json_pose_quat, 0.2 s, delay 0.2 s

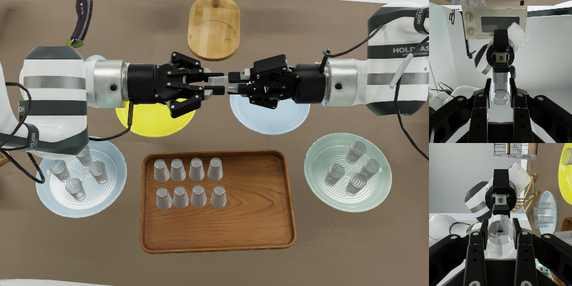R 478 -18 194, -8 100 1, 0 1 -100, 33. L 474 12 194, 8 -100 0, 100 8 1, 27. Camera -16 3 850, 49 1 -87, 6 -100 2
{"right": {"position": [0.478, -0.018, 0.194], "rotation": [0.709, -0.704, -0.028, 0.030], "gripper": 0.033}, "left": {"position": [0.474, 0.012, 0.194], "rotation": [0.523, 0.479, 0.518, -0.478], "gripper": 0.027}}

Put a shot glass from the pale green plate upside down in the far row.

{"right": {"position": [0.476, -0.022, 0.194], "rotation": [0.697, -0.716, -0.035, 0.029], "gripper": 0.062}, "left": {"position": [0.474, 0.018, 0.194], "rotation": [0.512, 0.487, 0.529, -0.469], "gripper": 0.000}}
